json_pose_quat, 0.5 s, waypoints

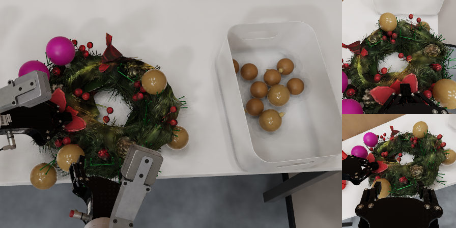R 479 -26 133, 79 -1 -61, -22 -94 -26, 67. L 583 33 91, 23 -79 -57, -97 -25 -3, 1. Camera 294 -4 855, 36 -18 -92, -7 -98 17
{"right": {"position": [0.479, -0.026, 0.133], "rotation": [0.071, -0.884, 0.160, -0.434], "gripper": 0.067}, "left": {"position": [0.583, 0.033, 0.091], "rotation": [0.273, 0.696, -0.547, 0.376], "gripper": 0.001}}

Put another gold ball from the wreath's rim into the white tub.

{"right": {"position": [0.455, 0.076, 0.078], "rotation": [0.096, -0.866, 0.195, -0.450], "gripper": 0.068}, "left": {"position": [0.576, 0.046, 0.069], "rotation": [0.266, 0.713, -0.544, 0.353], "gripper": 0.003}}
